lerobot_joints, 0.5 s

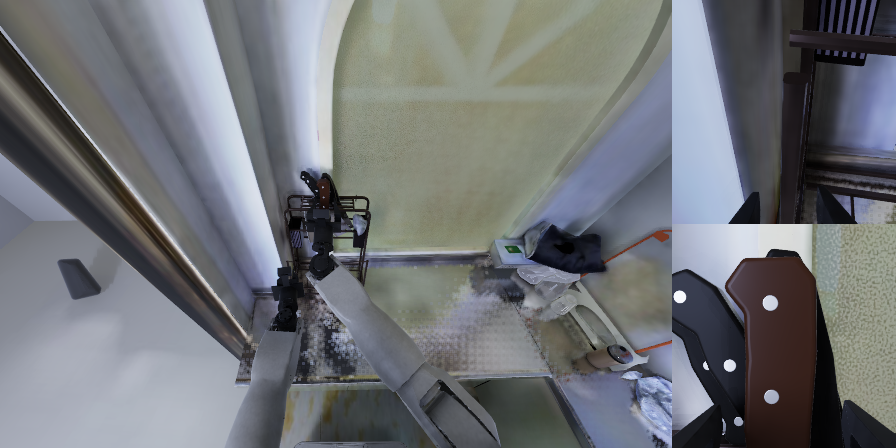R joints -21 3 38 75 2 12 -40, 718 94 451, 94 -2 33, -3 -100 0, 55. L joints -6 5 -6 -86 8 5 -14, 624 230 188, 96 13 -26, 14 -99 0, 26. Torso joints -170. Base. Camera 158 60 938, 69 0 -72, 0 -100 0
{"right_j1.pos": -20.7, "right_j2.pos": 3.2, "right_j3.pos": 38.3, "right_j4.pos": 74.8, "right_j5.pos": 2.1, "right_j6.pos": 11.7, "right_j7.pos": -40.1, "right_grip.pos": 62, "left_j1.pos": -5.8, "left_j2.pos": 4.7, "left_j3.pos": -6.1, "left_j4.pos": -86.5, "left_j5.pos": 7.7, "left_j6.pos": 4.7, "left_j7.pos": -13.7, "left_grip.pos": 29, "t1.pos": -170.0, "forward.pos": 0.0, "left.pos": 0.0, "turn_left.pos": 0.0}

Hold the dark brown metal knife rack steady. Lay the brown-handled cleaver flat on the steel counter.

{"right_j1.pos": -22.5, "right_j2.pos": 2.7, "right_j3.pos": 39.3, "right_j4.pos": 73.0, "right_j5.pos": 1.0, "right_j6.pos": 12.3, "right_j7.pos": -40.5, "right_grip.pos": 62, "left_j1.pos": -4.9, "left_j2.pos": 4.7, "left_j3.pos": -6.2, "left_j4.pos": -85.5, "left_j5.pos": 7.1, "left_j6.pos": 4.8, "left_j7.pos": -13.8, "left_grip.pos": 0, "t1.pos": -170.0, "forward.pos": 0.0, "left.pos": 0.0, "turn_left.pos": 0.0}
